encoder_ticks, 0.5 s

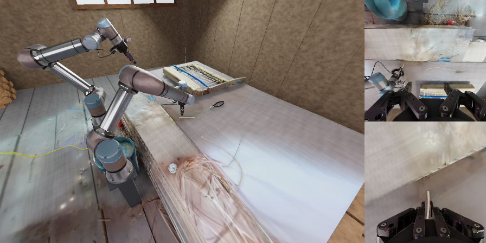R joints 106 -43 80 -126 -90 46, 656 52 75, 0 0 -100, 49 87 0, 16. L joints 72 -125 113 -103 -81 -14, 380 344 522, 47 2 -88, 0 100 2, 88. Camera 60 -872 919, 41 64 -65, 84 -54 0
3258,1555,2955,615,1030,2571,16,2872,621,3330,872,1127,1885,88

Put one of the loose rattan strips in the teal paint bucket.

3260,1565,2949,611,1030,2573,15,2872,621,3330,872,1127,1885,88
